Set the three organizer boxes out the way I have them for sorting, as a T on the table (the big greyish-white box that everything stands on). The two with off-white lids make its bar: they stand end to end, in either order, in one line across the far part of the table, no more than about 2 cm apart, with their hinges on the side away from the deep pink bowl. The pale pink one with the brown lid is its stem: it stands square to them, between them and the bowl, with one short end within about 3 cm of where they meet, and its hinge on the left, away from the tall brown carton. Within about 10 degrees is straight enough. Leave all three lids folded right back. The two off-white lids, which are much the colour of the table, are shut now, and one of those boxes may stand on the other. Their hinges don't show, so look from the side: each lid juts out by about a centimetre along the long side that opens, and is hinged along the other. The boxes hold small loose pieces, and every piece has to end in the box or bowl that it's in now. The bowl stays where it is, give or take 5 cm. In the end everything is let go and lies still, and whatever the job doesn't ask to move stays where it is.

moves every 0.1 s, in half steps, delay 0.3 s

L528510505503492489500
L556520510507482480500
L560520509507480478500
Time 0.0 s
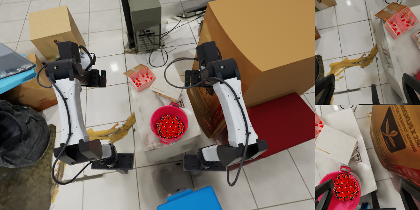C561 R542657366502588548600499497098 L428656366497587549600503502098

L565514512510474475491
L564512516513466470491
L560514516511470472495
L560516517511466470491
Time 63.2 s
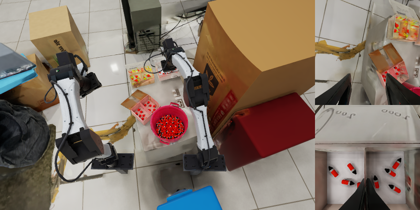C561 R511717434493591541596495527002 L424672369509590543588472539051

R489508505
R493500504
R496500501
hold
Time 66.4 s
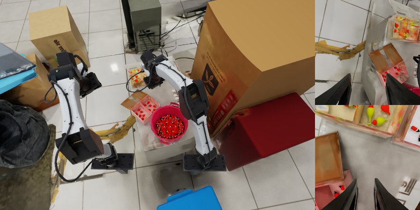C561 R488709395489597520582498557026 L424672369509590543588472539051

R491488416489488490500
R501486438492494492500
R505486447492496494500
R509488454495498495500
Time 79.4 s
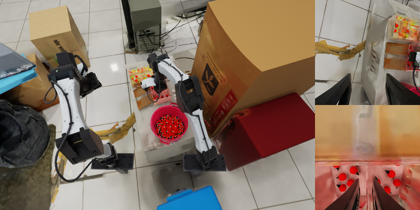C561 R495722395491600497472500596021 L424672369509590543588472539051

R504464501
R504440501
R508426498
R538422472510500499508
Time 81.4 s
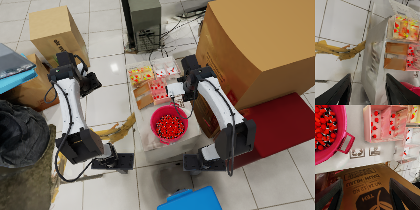C561 R527686371485593534475464590069 L424672369509590543588472539051

R519478493515498502500
R515482494513498503500
R514484492513498503500
R512484491513498503500
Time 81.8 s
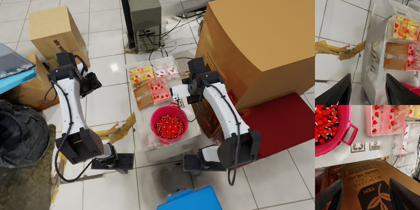C561 R532683368485591538476459588069 L424672369509590543588472539051

R512482491513500503500
R509484496511500503500
R506490499509500504500
R502494500507500502500
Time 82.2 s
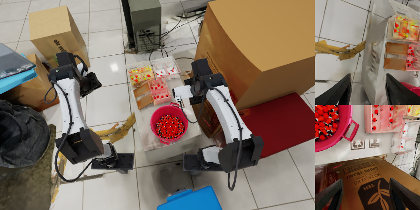C561 R534682367485590541475457587069 L424672369509590543588472539051

R500494500507500502500
R500494500507500502500
R500494500507500502500
R498494500507500502500
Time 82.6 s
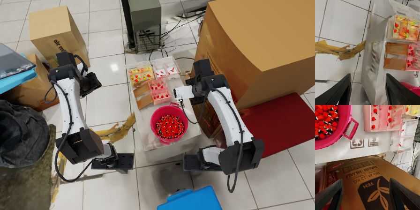C561 R535681366485589542476455586069 L424672369509590543588472539051

R499492504507500502500
R499494504
R499498504
hold
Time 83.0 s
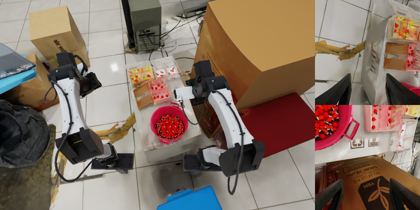C561 R535681366484589543476454585069 L424672369509590543588472539051

hold
hold
hold
hold
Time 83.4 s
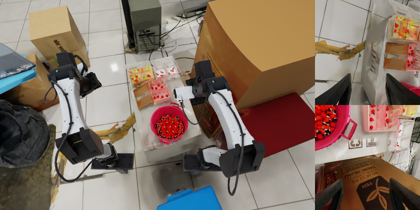C561 R535680366484588545476453585069 L424672369509590543588472539051

hold
hold
hold
hold
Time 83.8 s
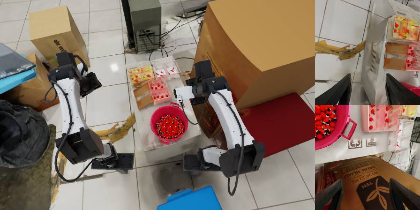C561 R535680366484588545476452585069 L424672369509590543588472539051

hold
hold
hold
hold
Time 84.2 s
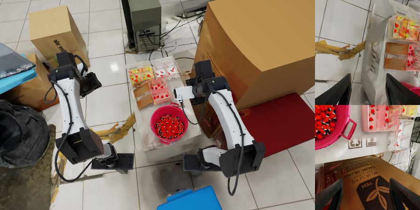C561 R535680366484588545476452585069 L424672369509590543588472539051

hold
hold
hold
hold
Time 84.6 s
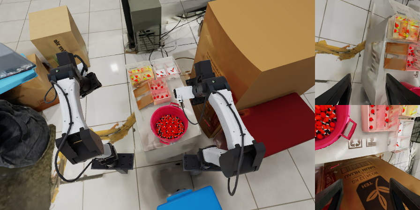C561 R535680366484588545476452585069 L424672369509590543588472539051

done
